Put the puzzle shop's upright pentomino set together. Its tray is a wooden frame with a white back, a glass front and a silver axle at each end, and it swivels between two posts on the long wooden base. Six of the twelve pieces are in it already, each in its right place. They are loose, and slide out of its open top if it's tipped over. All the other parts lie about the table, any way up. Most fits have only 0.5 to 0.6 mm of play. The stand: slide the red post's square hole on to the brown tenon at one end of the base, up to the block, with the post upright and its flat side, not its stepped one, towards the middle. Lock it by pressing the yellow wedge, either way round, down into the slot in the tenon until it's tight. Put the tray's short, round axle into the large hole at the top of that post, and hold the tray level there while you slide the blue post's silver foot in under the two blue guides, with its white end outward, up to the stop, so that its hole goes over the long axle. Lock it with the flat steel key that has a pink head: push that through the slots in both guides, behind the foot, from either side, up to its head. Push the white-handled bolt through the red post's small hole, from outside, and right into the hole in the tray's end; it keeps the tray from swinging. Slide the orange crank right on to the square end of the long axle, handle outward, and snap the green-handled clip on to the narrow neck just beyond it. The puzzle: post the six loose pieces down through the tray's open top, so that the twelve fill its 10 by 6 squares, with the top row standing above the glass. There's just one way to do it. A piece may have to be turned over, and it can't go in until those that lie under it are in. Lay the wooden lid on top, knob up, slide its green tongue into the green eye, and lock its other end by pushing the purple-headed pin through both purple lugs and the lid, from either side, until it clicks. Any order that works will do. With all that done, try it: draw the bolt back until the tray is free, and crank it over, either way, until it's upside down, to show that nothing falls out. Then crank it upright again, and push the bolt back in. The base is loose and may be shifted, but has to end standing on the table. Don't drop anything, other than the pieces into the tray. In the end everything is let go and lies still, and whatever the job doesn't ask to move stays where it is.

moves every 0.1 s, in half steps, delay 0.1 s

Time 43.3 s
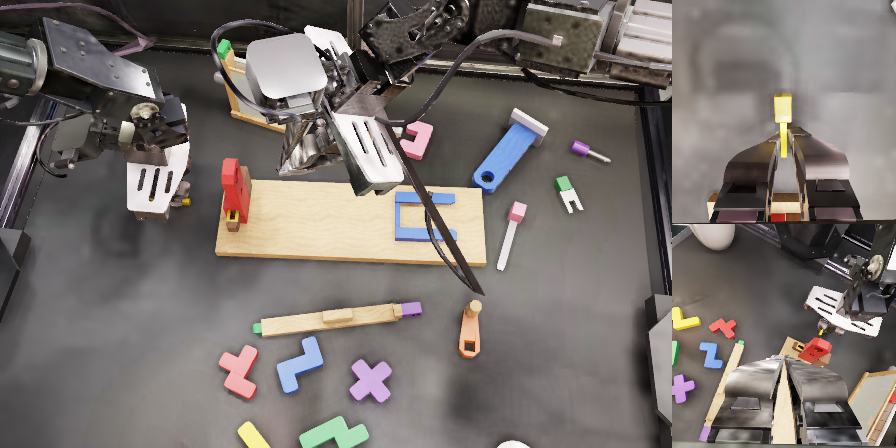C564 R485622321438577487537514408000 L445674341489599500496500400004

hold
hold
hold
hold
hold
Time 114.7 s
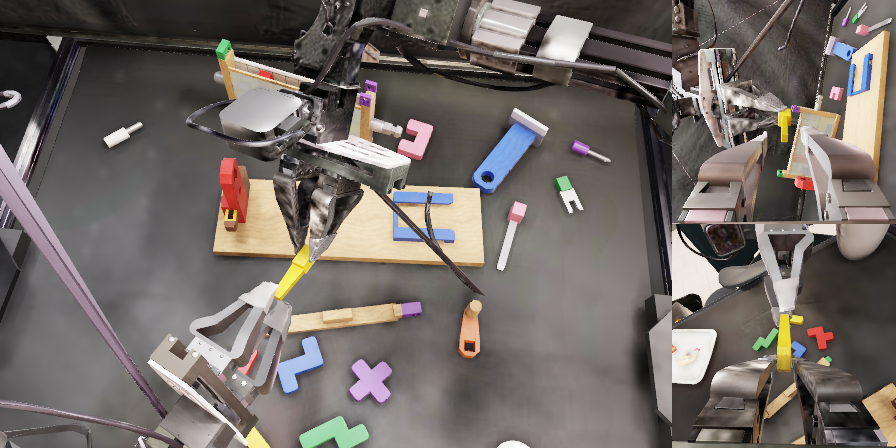C564 R492627301480569431583475451012 L487626294553508584485403519027

L509504513
L507502513
L505502506
hold
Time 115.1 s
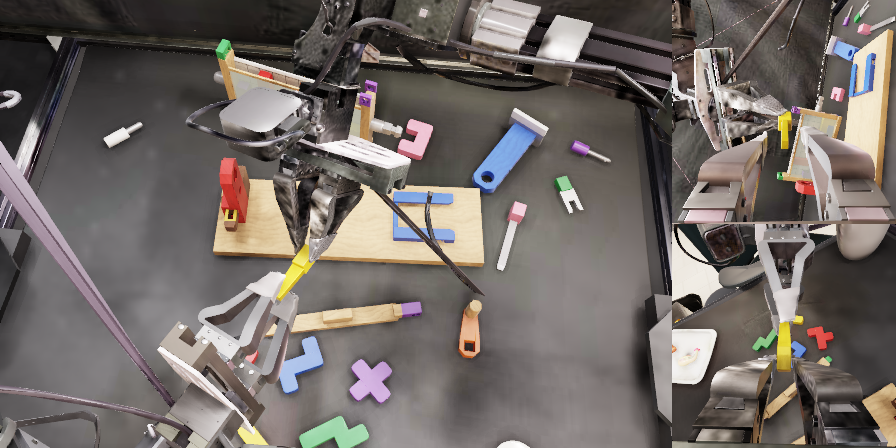C564 R492627301480569431583475451012 L488626296553508584485403519027

hold
hold
hold
hold
L500502500500500502473
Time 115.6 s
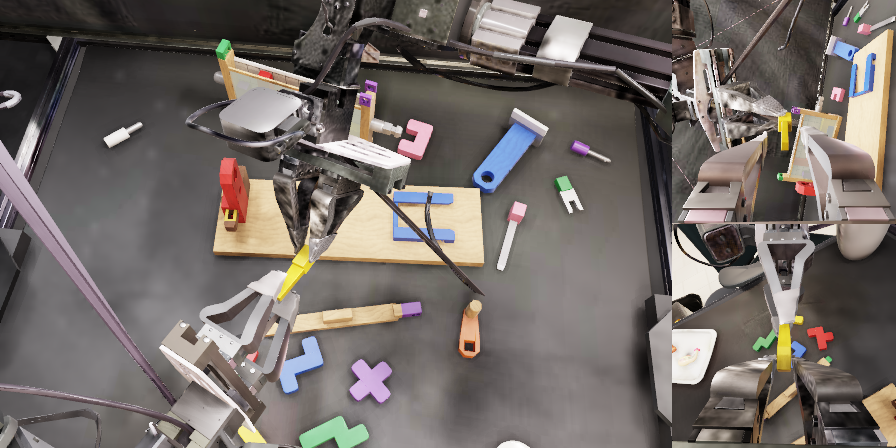C564 R492627301480569431583475451012 L488626296553508584485403519027

L500502500500500502473
L500500500500500500485
hold
hold
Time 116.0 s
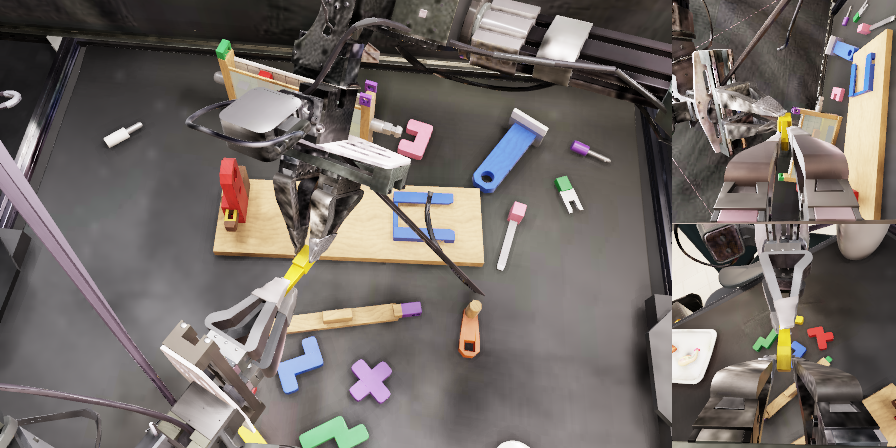C564 R492627301480570431583475451012 L488626296553508584486403519004

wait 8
R502498500500500500525
R502498500502500500525
R502500500502500500520
hold
hold
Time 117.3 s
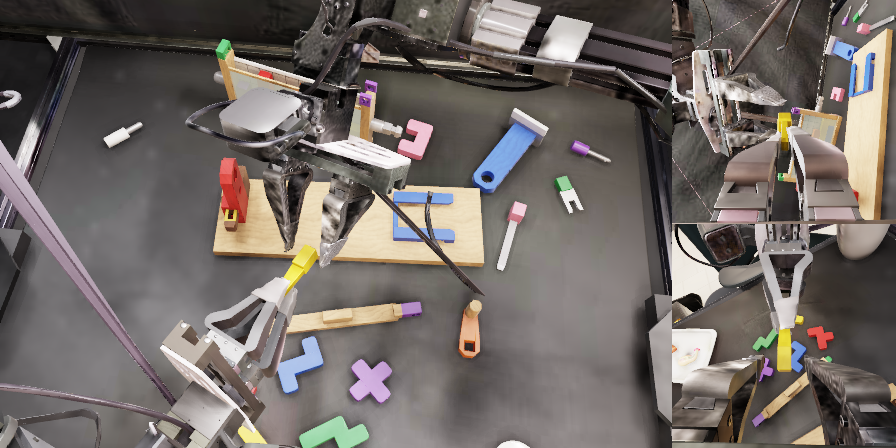C564 R492627301480570431583475451036 L488626296554508584486403519004

hold
R505490508
R505482516
R506476522
R502476526
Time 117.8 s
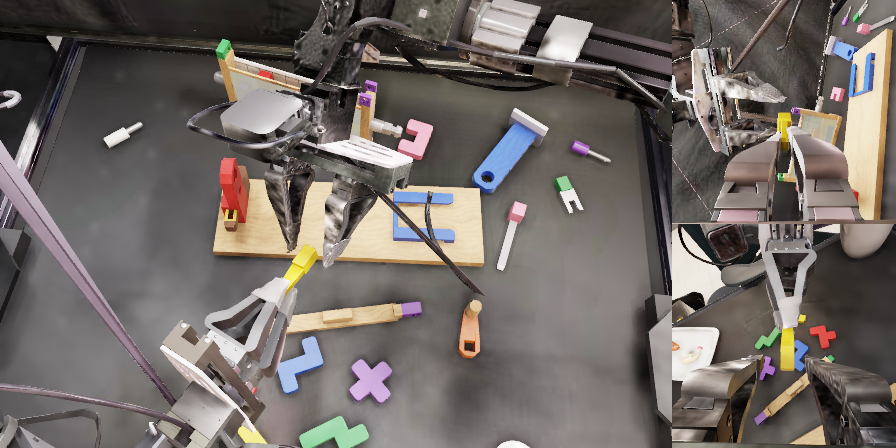C564 R492627301482570431584474452036 L488626296554508584486403519004

R502478528
R502480528
R502482524
R502484524
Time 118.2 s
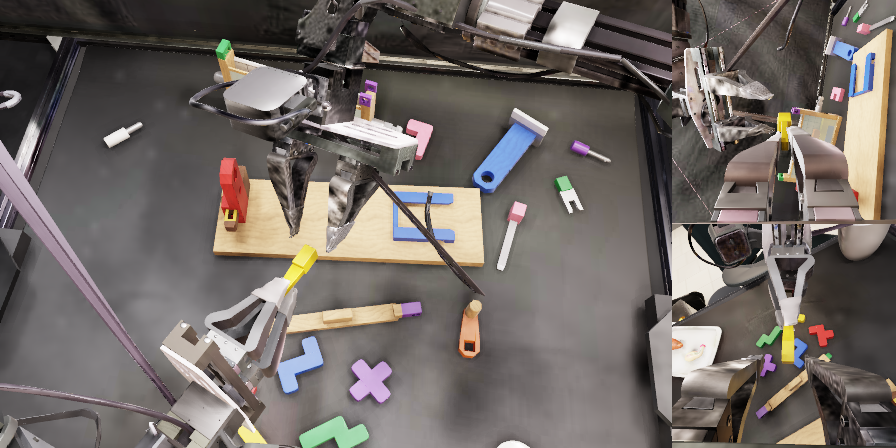C564 R493623304482570431584475452036 L488626296554508584486403519004

R500488520
R499494516 L500500500509502513497
R497496514 L500500500516502527497
R497500512 L500502500523504536497
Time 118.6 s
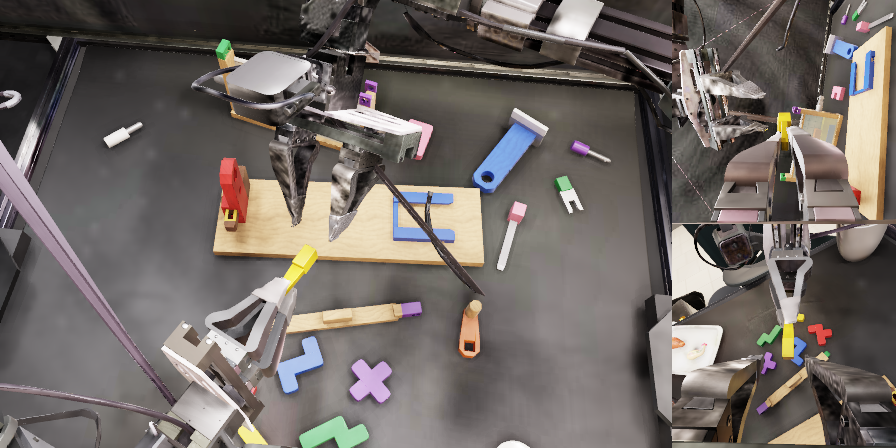C564 R494622305481570431584475452036 L488626296554508584490402516004

R499500510 L500502498525504538497
R499502512 L500500500526504540497
R497502508 L498500500525504538497
R499502506 L500500500525504538497
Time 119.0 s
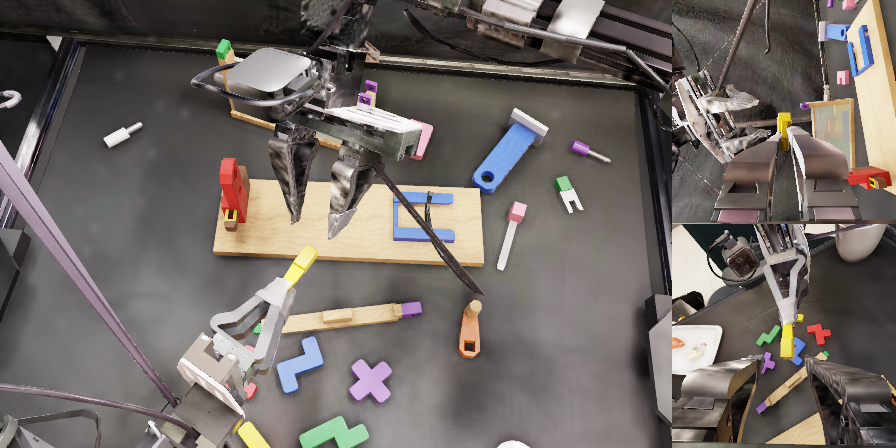C564 R493621306481570431584476451036 L488626296553509584517401499004

R498504502 L500500500525504538497
L500500500526504540497
L500500500526504540497
L498498500525504538497
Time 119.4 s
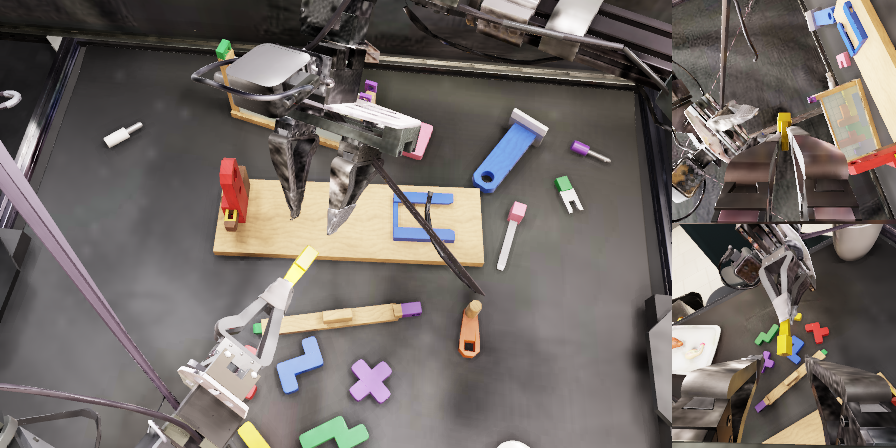C564 R493621307480570431584475451036 L488626296553509584540410484004

L500498500523504538497
L500498500525504538497
L500498500523504538497
L500496500523504538497
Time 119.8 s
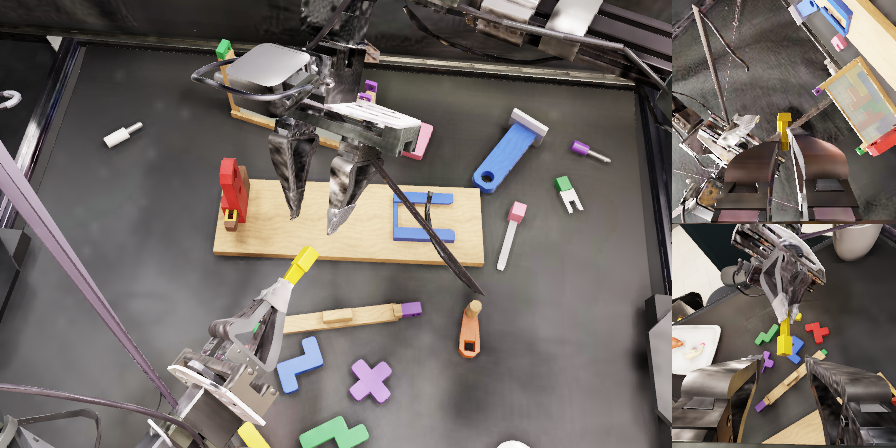C564 R493621307480570431584475451036 L488626296553509584557423472004

L500498500525504538497
L500498498523504538497
L500498500523504538497
L500498500523504538497
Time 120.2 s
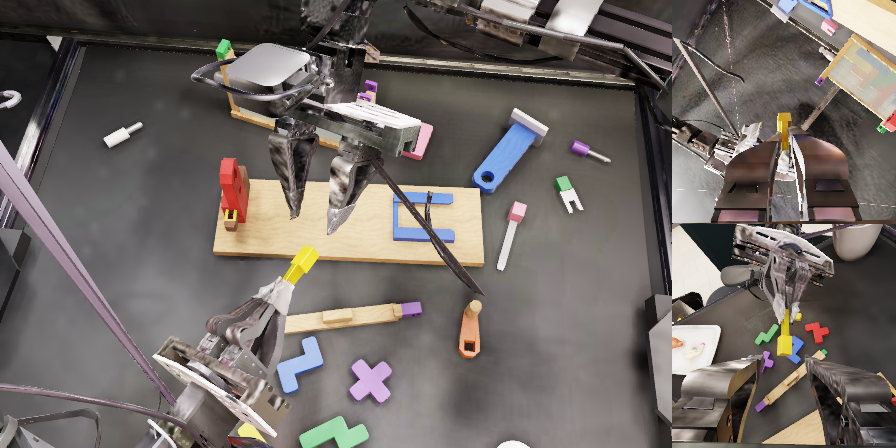C564 R493621307480570431584475451036 L488626296553509584574447459004

L500498500523504538497
L500496500525504538497
L500496500525504538497
L500496500516502523497
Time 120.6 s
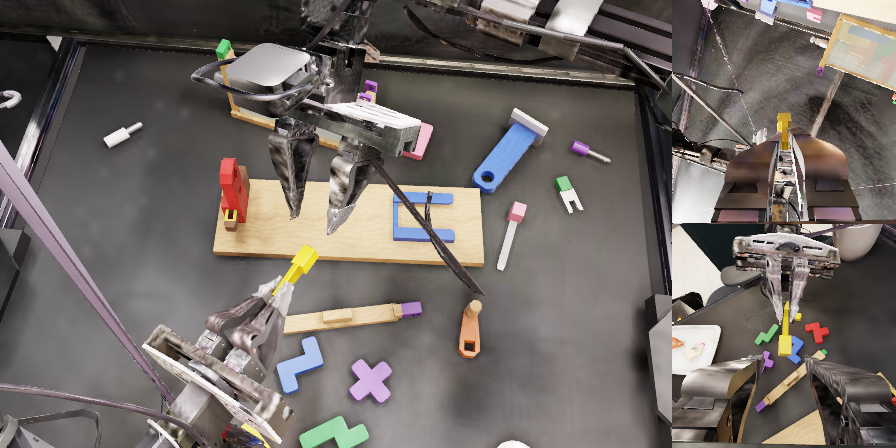C564 R493621307480570431584475451036 L488626296553509584583472451004

L502496500507502511497
hold
hold
L500496500
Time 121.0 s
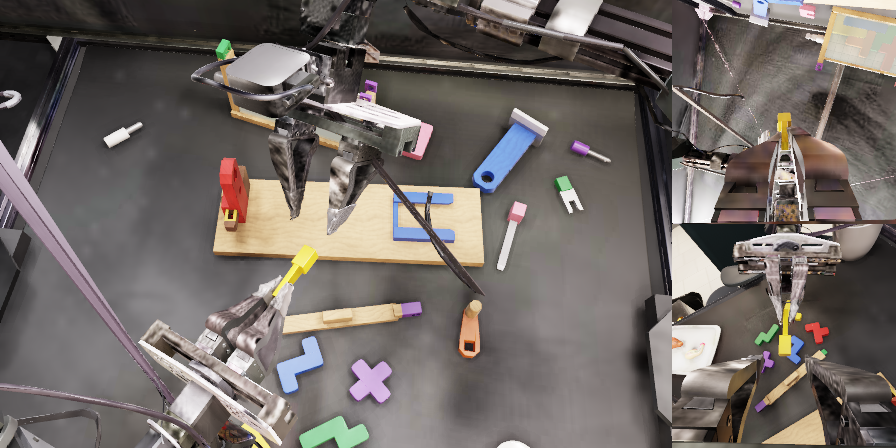C564 R493621307480570431584475451036 L488627296553509584583477450004

hold
hold
hold
hold
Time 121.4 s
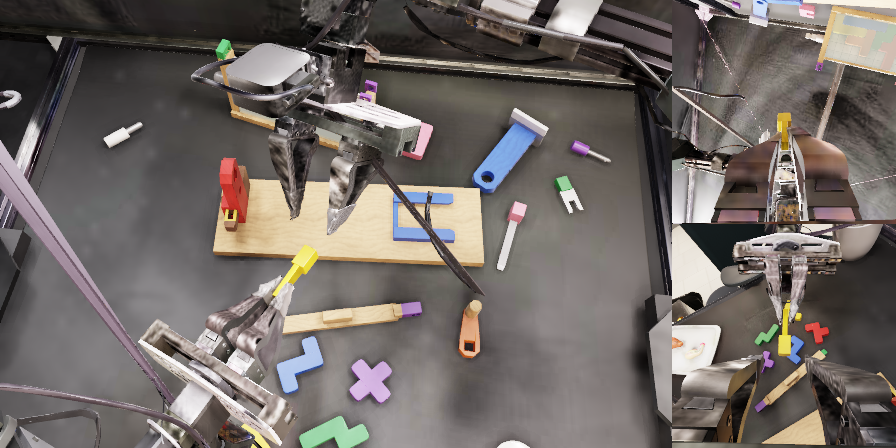C564 R493621307480570431584475451036 L488626296553509584583478450004

hold
hold
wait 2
R499510492498504502500
R497518484498506502500
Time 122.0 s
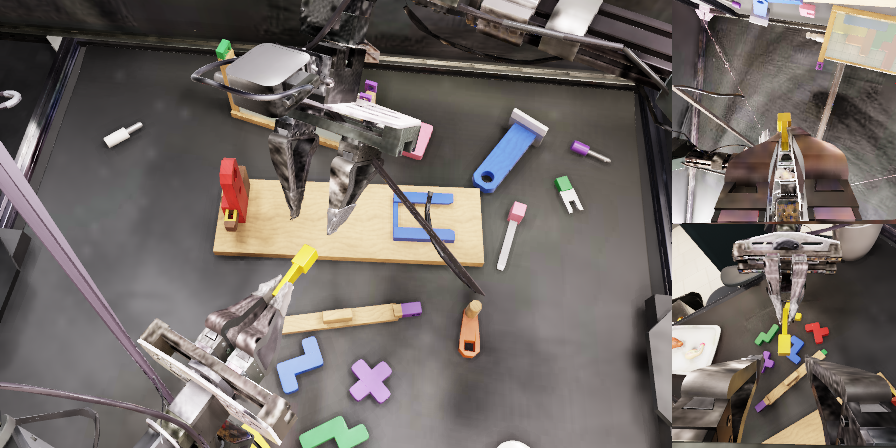C564 R493622307480570431583475450036 L488626296553509584583478449004

R496520482498506504500
R499502484501504506500
R501498484
R501498484
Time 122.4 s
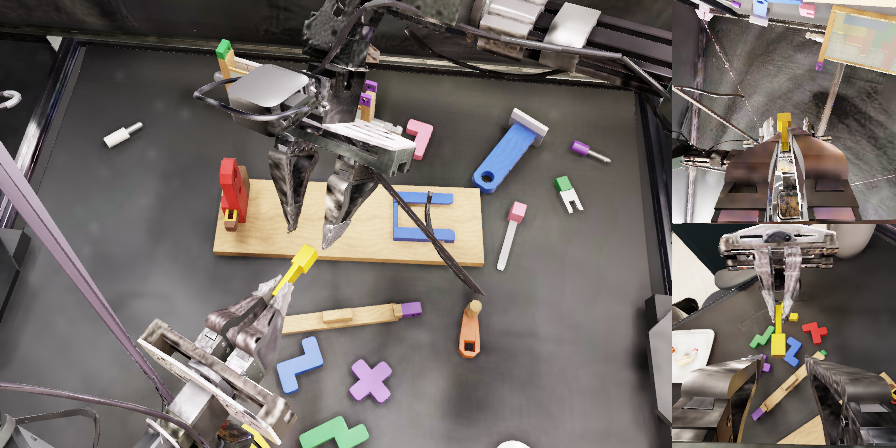C564 R492626305477569432581475447036 L488626296553509584583478449004

R500500482
R500500480
R500500482
R503496484
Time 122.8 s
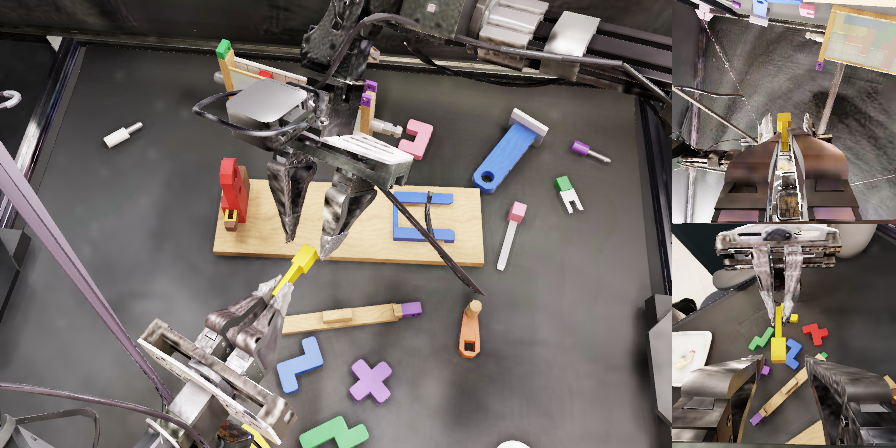C564 R491628303477569432581475447036 L488626296553509584583478449004

R503492488
R503488492
R503488494
R503488494
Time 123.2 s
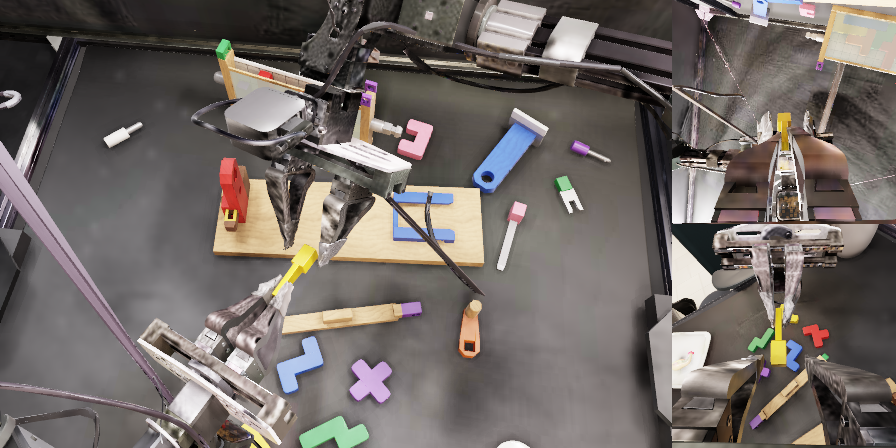C564 R491629302477569432581475447036 L488626296553509584583478449004

R503488494
R503492494
R502496498
hold
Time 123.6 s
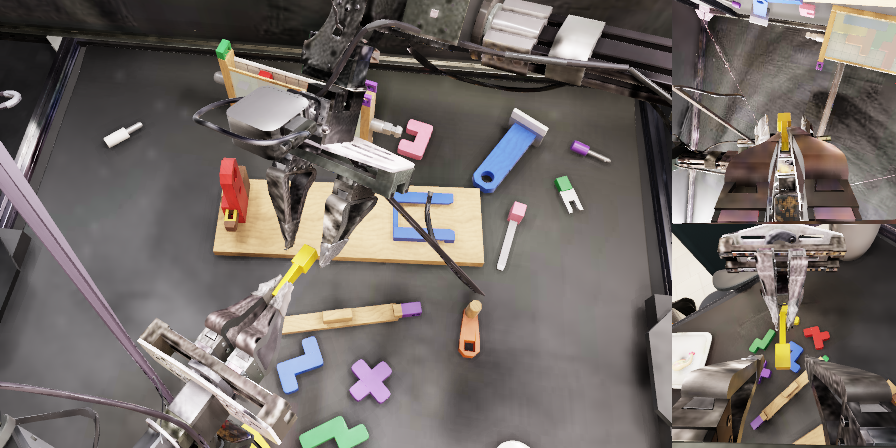C564 R492628302476569432582477448036 L488626296553509584583478449004

hold
R500498500500500500464
R500500500500500500464
R500500500500500500478
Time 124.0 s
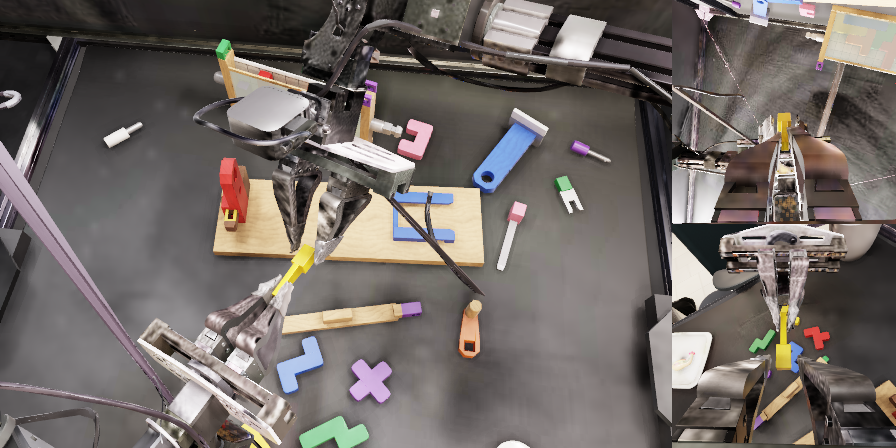C564 R492627302476569432582477448018 L488626296553509584583478449004

R500500500500500500488
R500500500500500500488
R500500502500500500488
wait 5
L500500500500500500519
L500500498500500500519
L500500500500500498514
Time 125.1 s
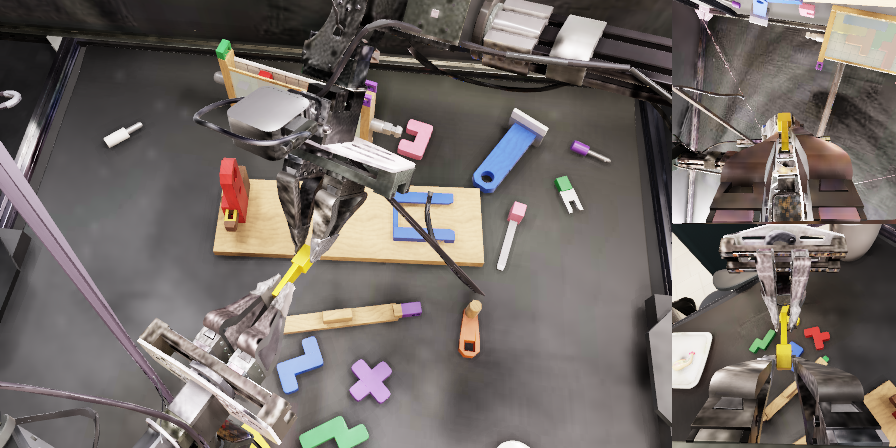C564 R492627302476569432582477448013 L488626296553509584583478449013

hold
hold
hold
hold
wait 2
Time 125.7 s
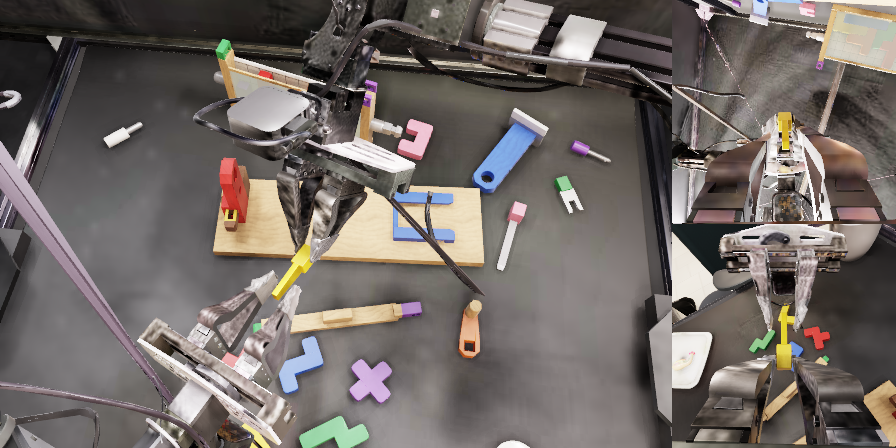C564 R492627302476569432582477448013 L488626296553508584583478449021

L490500483
L481500470
L476500460
L485498469
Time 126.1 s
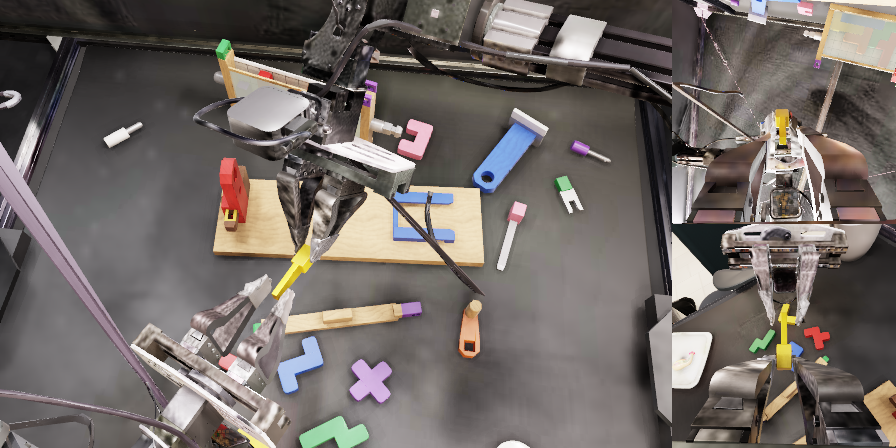C564 R492627302476569432582477448013 L486626294553508585584478450021

L490500475
L492500477
L492498479
L492500475
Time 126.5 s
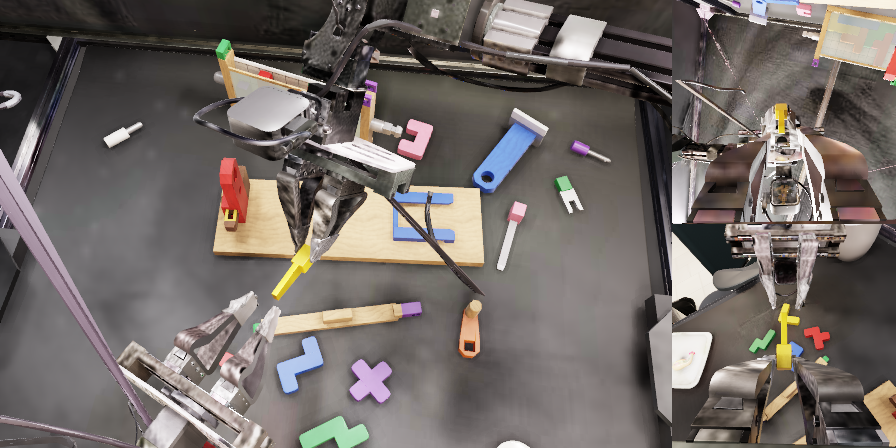C564 R492627302476569432582477448013 L484625290553508585584478450021

L494500476
L494502478
L494502478
L497502484
